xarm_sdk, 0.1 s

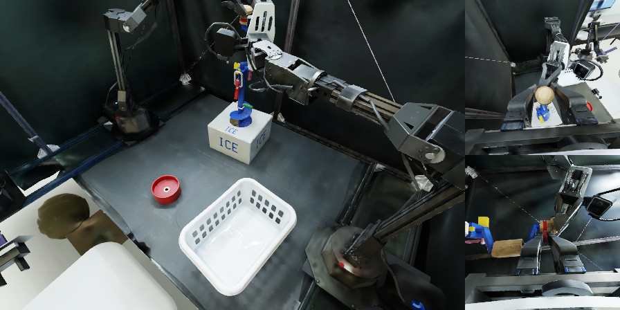R 210 15 463, 66 75 10, -3 -11 99, 7. L 205 23 487, -21 -87 -45, -97 23 1, 32. Camera -345 -354 654, 54 42 -73, 62 -79 0
right.set_servo_cartesian([209.7, 14.5, 463.4, 84.5, -2.9, 138.8])
right.set_gripper_position(100)
left.set_servo_cartesian([205.4, 22.8, 487.4, 179.0, -63.4, -102.6])
left.set_gripper_position(439)

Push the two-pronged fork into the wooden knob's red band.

right.set_servo_cartesian([181.6, 28.2, 458.0, 89.2, 1.1, 142.5])
right.set_gripper_position(0)
left.set_servo_cartesian([190.5, 3.9, 485.8, 177.6, -64.8, -103.3])
left.set_gripper_position(0)
